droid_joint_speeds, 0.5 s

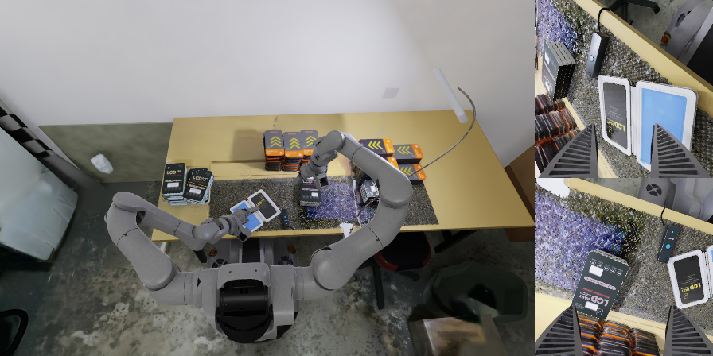R joints 35 -59 -125 -97 -41 62 35, 523 -272 213, 20 6 -98, -29 96 0, 119. L joints -6 45 140 -144 17 57 -11, 428 -11 80, 53 -44 -72, -40 62 -67, 74. Camera -170 -43 1379, 53 -3 -85, -5 -100 1

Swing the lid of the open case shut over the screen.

[0.00, 0.00, 0.00, 0.00, 0.00, 0.00, 0.00, 0.01, 0.03, 0.48, 0.32, 0.10, 0.33, -0.45, 0.49, 0.39]
